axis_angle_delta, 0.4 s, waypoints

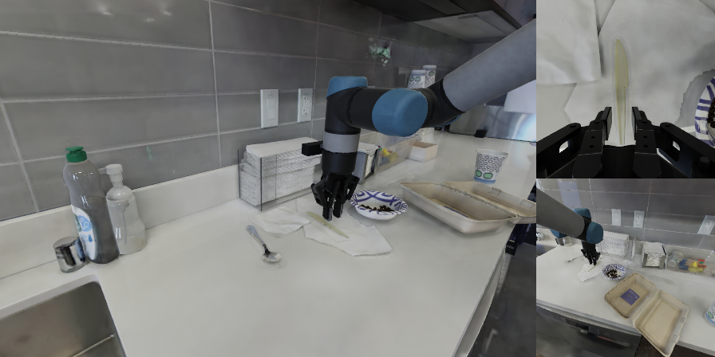R 564 18 46, 1 0 -100, -14 -99 0, 24. Camera 228 491 341, 73 -59 -35, -63 -78 0

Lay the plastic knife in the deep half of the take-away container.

position: -0.2 0.1 -2.5; rotation: 0.09 0.98 0.18 0.5
